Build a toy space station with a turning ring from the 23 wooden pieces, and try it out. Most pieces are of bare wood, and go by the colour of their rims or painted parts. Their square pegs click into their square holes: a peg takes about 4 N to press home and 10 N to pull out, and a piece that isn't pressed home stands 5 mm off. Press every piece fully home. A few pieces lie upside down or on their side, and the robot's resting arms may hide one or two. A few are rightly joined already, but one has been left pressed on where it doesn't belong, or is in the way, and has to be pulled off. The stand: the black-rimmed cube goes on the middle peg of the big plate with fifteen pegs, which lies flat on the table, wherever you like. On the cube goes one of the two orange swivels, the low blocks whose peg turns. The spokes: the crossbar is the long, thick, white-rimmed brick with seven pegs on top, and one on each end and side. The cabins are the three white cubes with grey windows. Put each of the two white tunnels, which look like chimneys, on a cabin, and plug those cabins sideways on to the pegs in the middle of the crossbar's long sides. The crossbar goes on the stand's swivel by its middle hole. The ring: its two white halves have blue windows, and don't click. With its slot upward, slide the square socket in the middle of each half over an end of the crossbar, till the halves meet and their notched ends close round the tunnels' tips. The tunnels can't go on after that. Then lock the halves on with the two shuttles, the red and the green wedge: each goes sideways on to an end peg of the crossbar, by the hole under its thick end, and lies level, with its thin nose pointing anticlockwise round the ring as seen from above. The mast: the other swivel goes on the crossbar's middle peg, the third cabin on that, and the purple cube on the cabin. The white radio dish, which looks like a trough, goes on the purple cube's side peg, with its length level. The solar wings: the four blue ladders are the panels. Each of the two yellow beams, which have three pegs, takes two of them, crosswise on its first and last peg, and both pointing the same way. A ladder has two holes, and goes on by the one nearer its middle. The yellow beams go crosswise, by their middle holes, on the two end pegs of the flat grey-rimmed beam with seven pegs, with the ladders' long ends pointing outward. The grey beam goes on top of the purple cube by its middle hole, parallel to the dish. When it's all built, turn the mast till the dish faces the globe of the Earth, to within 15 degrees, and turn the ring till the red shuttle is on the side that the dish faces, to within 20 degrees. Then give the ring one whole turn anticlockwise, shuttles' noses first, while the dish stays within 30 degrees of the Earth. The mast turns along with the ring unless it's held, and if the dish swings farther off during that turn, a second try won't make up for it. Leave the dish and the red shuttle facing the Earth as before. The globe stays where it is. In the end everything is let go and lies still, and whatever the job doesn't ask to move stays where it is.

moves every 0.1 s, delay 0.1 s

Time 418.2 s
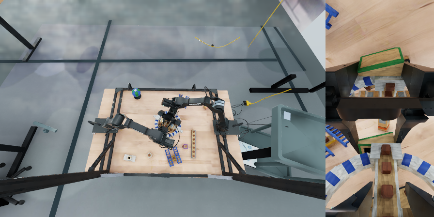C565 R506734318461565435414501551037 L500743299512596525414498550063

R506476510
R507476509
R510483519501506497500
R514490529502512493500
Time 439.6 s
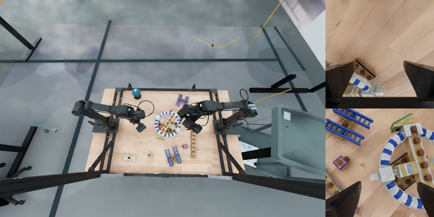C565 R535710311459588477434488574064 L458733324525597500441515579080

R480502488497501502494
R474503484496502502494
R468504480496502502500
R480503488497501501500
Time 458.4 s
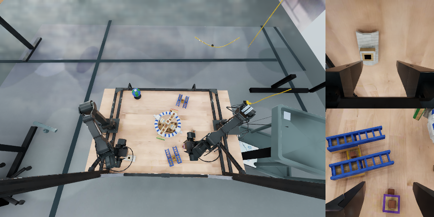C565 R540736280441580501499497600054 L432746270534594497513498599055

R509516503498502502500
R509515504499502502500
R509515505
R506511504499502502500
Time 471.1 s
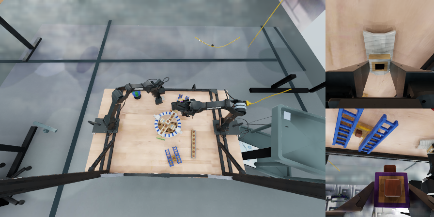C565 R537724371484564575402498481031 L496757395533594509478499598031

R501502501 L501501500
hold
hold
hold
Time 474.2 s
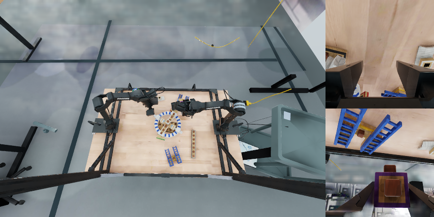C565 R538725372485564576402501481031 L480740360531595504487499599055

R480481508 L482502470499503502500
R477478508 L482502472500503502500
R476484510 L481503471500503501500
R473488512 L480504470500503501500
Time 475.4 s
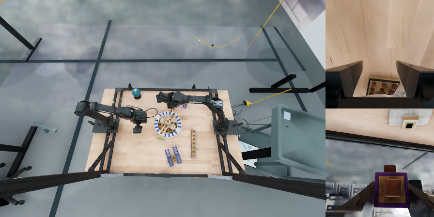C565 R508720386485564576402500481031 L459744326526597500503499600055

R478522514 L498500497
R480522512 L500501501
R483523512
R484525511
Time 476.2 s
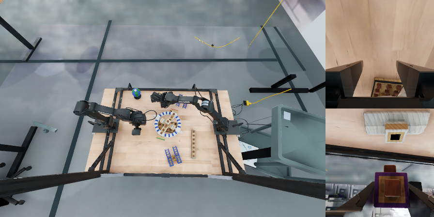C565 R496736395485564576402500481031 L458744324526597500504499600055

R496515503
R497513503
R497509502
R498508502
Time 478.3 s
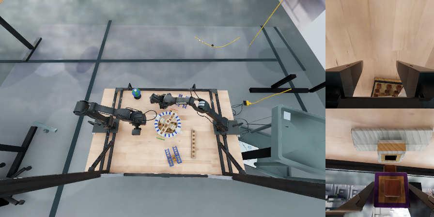C565 R494746397485564576402500481031 L458744324526597500504499600055

R499502500
R500503500
R500505500
R500504500
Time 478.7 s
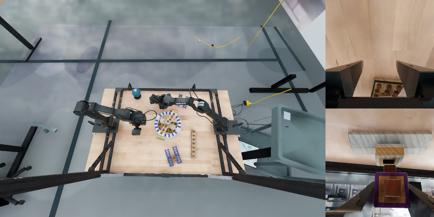C565 R493747396485563576402500481031 L457744324526597500504499600055

R500505500
R500504500
R500504500
R500505500
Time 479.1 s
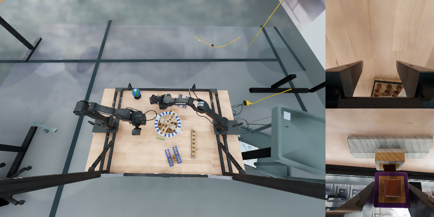C565 R493748397485563576402500481031 L457744324526597500504499600055

R500505500
R500505500
R500504500
R500504500
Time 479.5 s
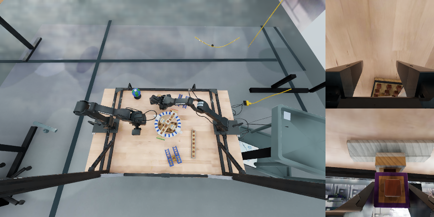C565 R493750397485563576402500481031 L457744324526597500504499600055

R501505499
R501506499499500499490
R501506500
R500506499
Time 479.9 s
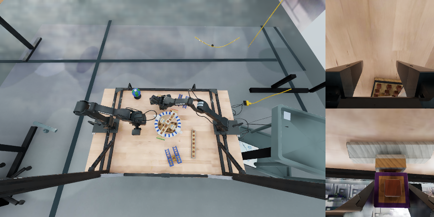C565 R493750397485563576402500481031 L457744324526597500504499600055

R501508499500500498490
R502508499
R502508499
R502510499498500498490
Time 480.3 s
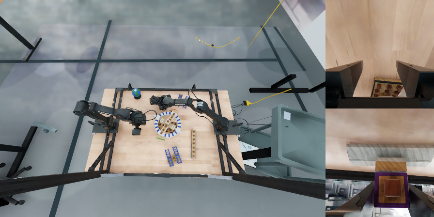C565 R493751397486563577402501481031 L457744324526597500504499600055

R500500500500500500490
R500500500
R502505500
R501504500
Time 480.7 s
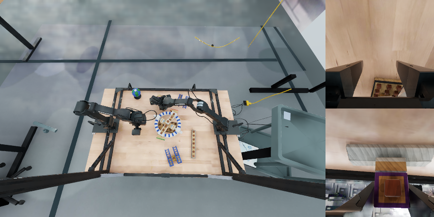C565 R493751396486563577402501481031 L457744324526597500504499600055

R501503500
R501503500
R501493500
R501481500
R498470498499502502490
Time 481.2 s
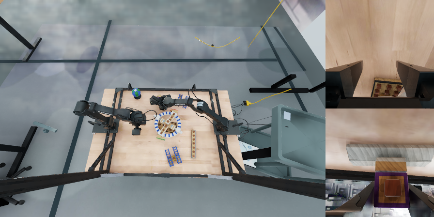C565 R494750396486563576402502481031 L457744324526597500504499600055

R495463496499503506490
R495461491497505510490
R495463486495507514490
R496465483493509516490
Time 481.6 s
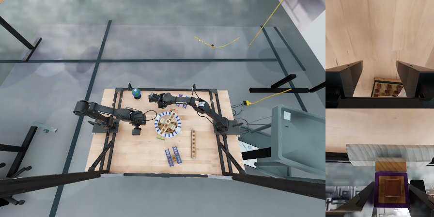C565 R492737394484564575401492486031 L457744324526597500504499600055

R497469481493509516490
R498473481493509516490
R499475481493510516490
R500477481492510516490
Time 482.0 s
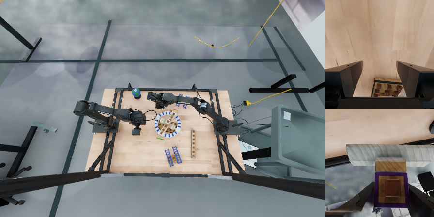C565 R490725387480567571404470501031 L457744324526597500504499600055

R501478481492510516490
R502479480492510516490
R502480480492510515490
R503482481492510515490
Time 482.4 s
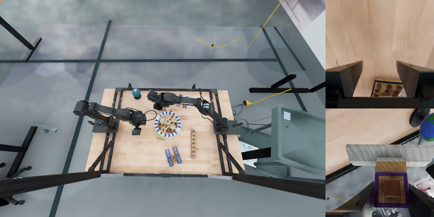C565 R490717379475569568414452518031 L457744324526597500504499600055

R503484481491510515490
R504485480491510514490
R504486480490510514490
R504485481490510514490
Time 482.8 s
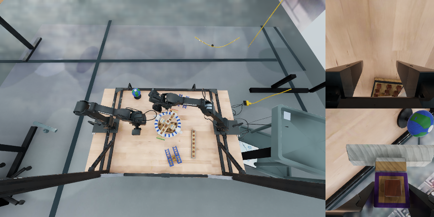C565 R491711371471572563429440536031 L457744324526597500504499600055

R504487481490511514490
R505489482490511513490
R506490481490511513490
R506491481490511513490
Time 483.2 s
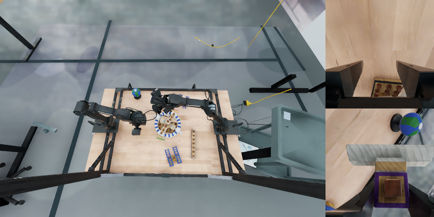C565 R493706363467574558448434554031 L457744324526597500504499600055

R505492482490512513490
R506493482489512512490
R507494482489511511490
R507494481489511512490
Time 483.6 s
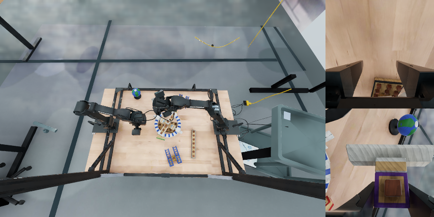C565 R495703356463576554469435570031 L457744324526597500504499600055

R507496482489512511490
R507497482488512511490
R506498482488512511490
R507499483488512511490
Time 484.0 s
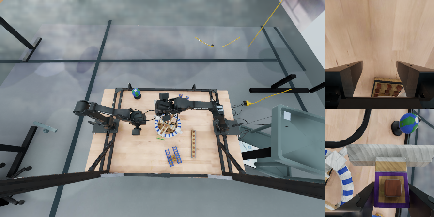C565 R498702349460578549491444582031 L458744324526597500504499600055

R507501483488512510490
R508502482488512510490
R508503483488512509490
R508505484487512509490
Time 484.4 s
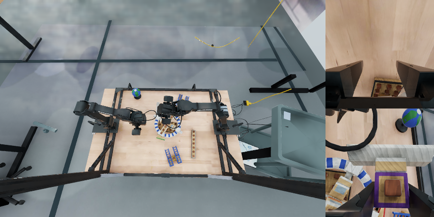C565 R500703342457579543513458590031 L458744324526597500504499600055

R508506484487513509490
R509508483487513509490
R509509483488513508490
R510513484487513507490
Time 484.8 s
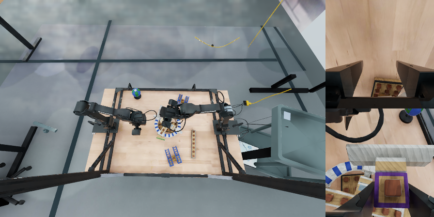C565 R504706335455581538534476591031 L458744324526597500504499600055

R509514486488512507490
R506509490492508505490
R504508494495505503490
R504508495496504503490
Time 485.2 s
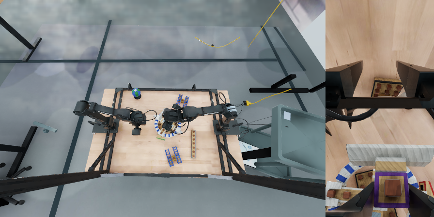C565 R507711330454582533548491587031 L458744324526597500504499600055

R504510495496504502490
R503507496497503502490
R502505497498502502490
R502503498498502502490
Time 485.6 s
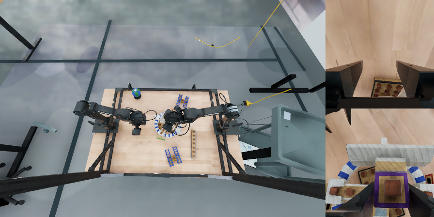C565 R509714328453582532552496585031 L457744324526597500504499600055

R502503498498502501490
R502502498498502501490
R502503498498502501490
R501503498
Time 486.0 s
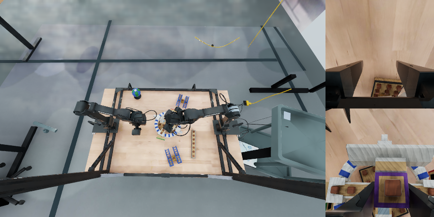C565 R510716328453583531554499584031 L457744324526597500504499600055

hold
hold
hold
hold
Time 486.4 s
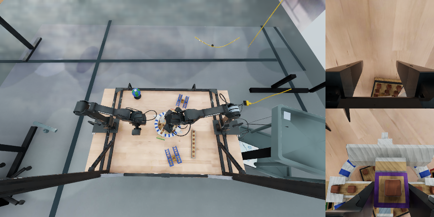C565 R510717327453583531555500584031 L457744324526597500504499600055

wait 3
R500502500501501503490
R499503500502501505490
R499505500503500505490
R499503500502500503490
R500503501
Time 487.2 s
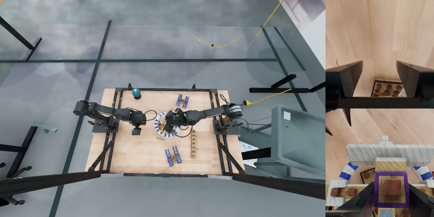C565 R510718327448579533556501583031 L457744324526597500504499600055

R500504501
R500503500
R500504500
R500505500
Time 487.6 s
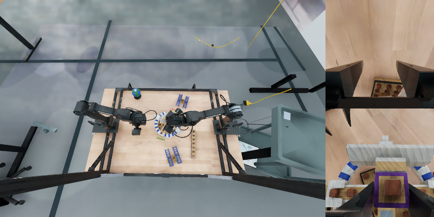C565 R510719327448578534556501583031 L457744324526597500504499600055

R500504500
R500504500
R500506500
R500505501
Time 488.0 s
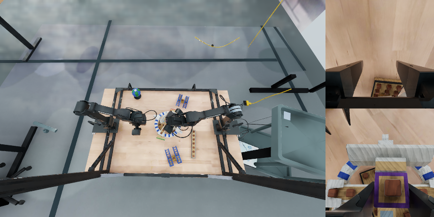C565 R510720327448578534556502583031 L457744324526597500504499600055

R501505500
R501505500
R501505500500500499490
R501505501
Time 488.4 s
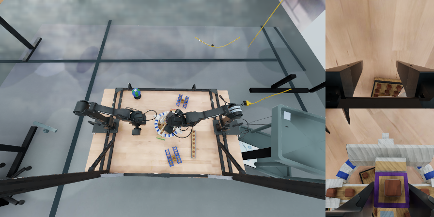C565 R510721327447578534556502583031 L457744324526597500504499600055

R501506500500500498490
R501506500
R501506500
R502508500500499498490
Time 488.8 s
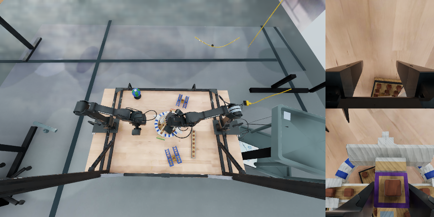C565 R510722327448578534556501583031 L457744324526597500504499600055

R502507500
R502508500
R502509500500500497490
R500500500500500500490
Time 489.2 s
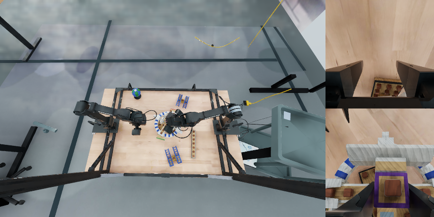C565 R510722327447578534555501583031 L457744324526597500504499600055

R500500500
R501503501
R501503500
R501503500
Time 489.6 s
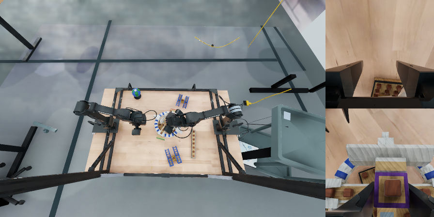C565 R510722327447578534555502583031 L457744324526597500504499600055

R501504500
R500502500501500498490
R501500501
R500499500501500499507
hold
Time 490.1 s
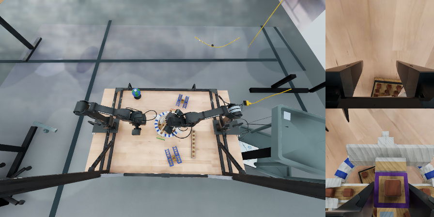C565 R510722327448578534555501583031 L457744324526597500504499600055

hold
hold
hold
R501501500500500500524
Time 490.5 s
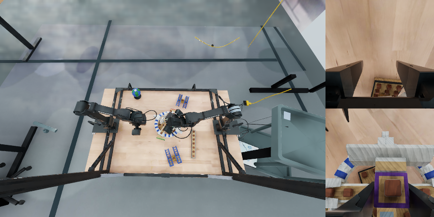C565 R510722327448578534555500583031 L457744324526597500504499600055

R500501500500500500524
R500500500500500500516
hold
hold
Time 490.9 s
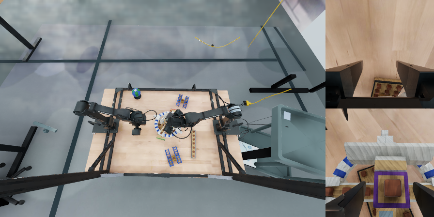C565 R510723327449579534555500583054 L457744324526597500504499600055

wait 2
R503490498
R505479496
R507474495
R508475495
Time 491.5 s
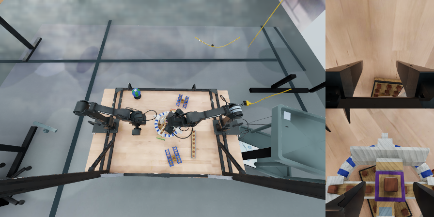C565 R511718326449579534555499583054 L457744324526597500504499600055

R501479485499495496500
R494482474499490492500
R493489478499491493500
R496496476499490492494
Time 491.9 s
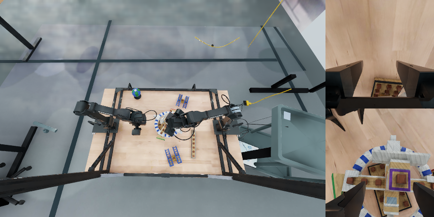C565 R510710320451582529548498588054 L457744324526597500504499600055

R496500470499488490494
R497503462498486489493
R499506463499486489500
R501510464499486489494
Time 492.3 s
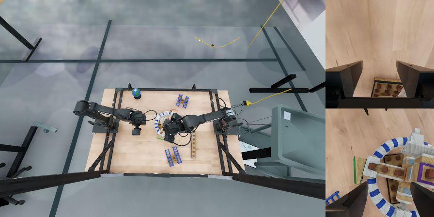C565 R509710307458588520533494594047 L457744324526597500504499600055

R503513465499486489500
R502509477499491493500
R503511479499492493500
R505515473499490491500
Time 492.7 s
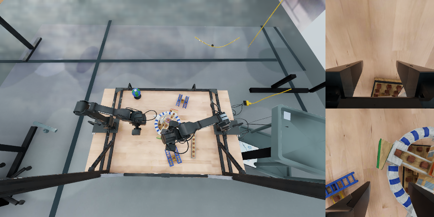C565 R509714295467594513517493598043 L457744324526597500504499600055

R504513476499491493500
R505515477499491493493
R506517475499490492493
R507517476499491492500
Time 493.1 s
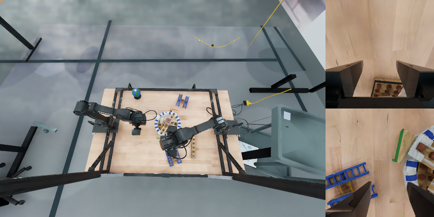C565 R511720286475597508503493600039 L457744324526597500504499600055

R508518476499491493500
R508521476499491493500
R509521477499491492500
R510522478499491492500
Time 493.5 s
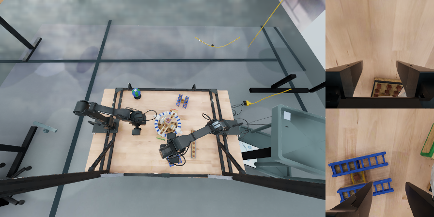C565 R514728275485599503490495599037 L457744324526597500504499600055

R510524479499492493500
R510524480499492493500
R506515487500495496500
R504512492500497497500
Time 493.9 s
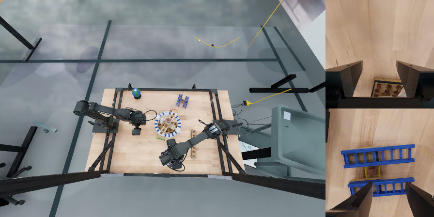C565 R518737267495600500478498598037 L457744324526597500504499600055

R505513493500497497500
R506514493499497497500
R505511494499497498500
R503509495
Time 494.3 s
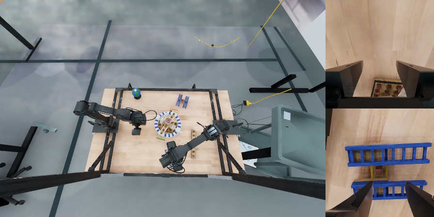C565 R520742265498600500475500597037 L457744324526597500504499600055

R503507496500499498500
R503506497
R501505498500499499500
R502505498
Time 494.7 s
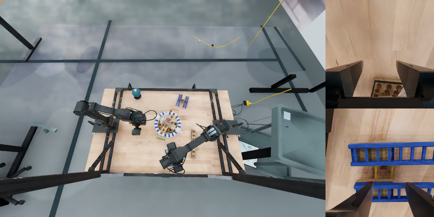C565 R521744263500600499473501596037 L457744324526597500504499600055

R503505498500498499500
R502504498
R501503499
R501502499
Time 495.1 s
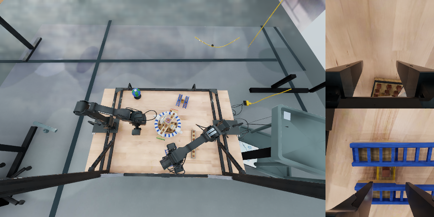C565 R521746262500600499471501596037 L457744324526597500504499600055

hold
hold
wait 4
R499508500
R499515500
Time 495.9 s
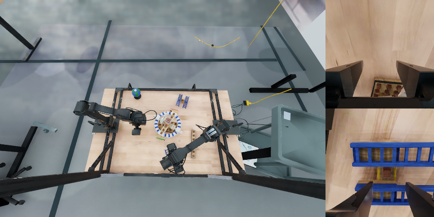C565 R521746262501600499471501596037 L457744324526597500504499600055

R499515500
R499512500
R500510500
R500508500
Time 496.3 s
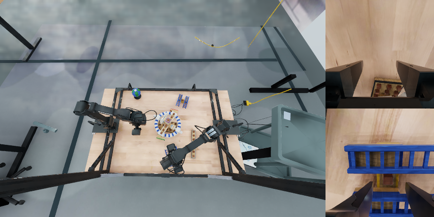C565 R521752262501600499471501596037 L457744324526597500504499600055

R501508500
R500505500
R500505500
R500505499
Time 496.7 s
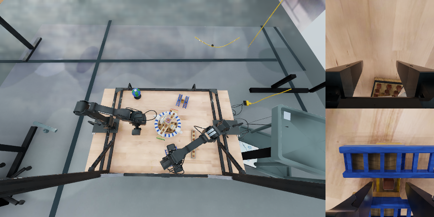C565 R521754262501600499471501596037 L457744324526597500504499600055

R500504500
R500503500
R500503501
R500503500
